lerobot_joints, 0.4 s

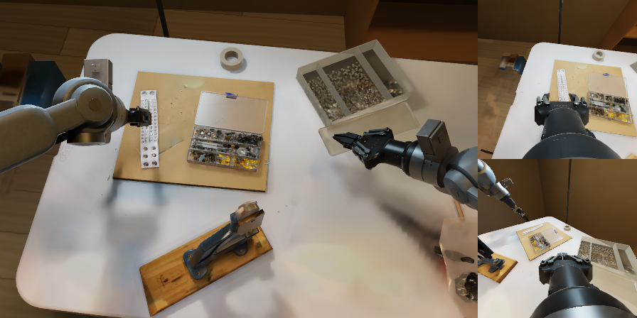R joints -147 -23 87 93 75 1 -22, 560 -208 126, 51 66 -56, 79 -61 0, 3. L joints 145 39 -98 -96 -138 24 -51, 593 250 98, 44 3 -90, 7 -100 1, 66. Camera 121 -19 925, 43 2 -90, 5 -100 0
{"right_j1.pos": -147.4, "right_j2.pos": -22.7, "right_j3.pos": 87.1, "right_j4.pos": 93.0, "right_j5.pos": 74.5, "right_j6.pos": 1.1, "right_j7.pos": -21.8, "right_grip.pos": 3, "left_j1.pos": 145.4, "left_j2.pos": 39.0, "left_j3.pos": -98.3, "left_j4.pos": -95.6, "left_j5.pos": -138.5, "left_j6.pos": 24.1, "left_j7.pos": -51.1, "left_grip.pos": 64}

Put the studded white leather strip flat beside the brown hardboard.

{"right_j1.pos": -149.1, "right_j2.pos": -27.4, "right_j3.pos": 87.7, "right_j4.pos": 88.6, "right_j5.pos": 75.5, "right_j6.pos": 2.4, "right_j7.pos": -22.6, "right_grip.pos": 2, "left_j1.pos": 146.9, "left_j2.pos": 43.9, "left_j3.pos": -98.5, "left_j4.pos": -89.4, "left_j5.pos": -141.5, "left_j6.pos": 24.4, "left_j7.pos": -51.4, "left_grip.pos": 62}
